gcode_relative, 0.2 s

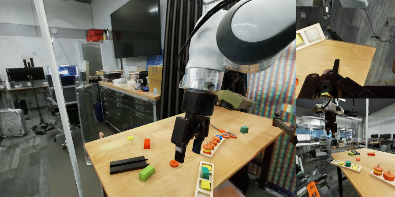R 298 163 199, 0 25 -97, -3 97 25, 88. Camera 135 458 436, 69 -68 -24, -71 -70 -3

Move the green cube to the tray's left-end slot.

G91 G1 X7.1 Y-45.3 Z-8.4 A-3.0 B0.8 C-16.5 S87.8
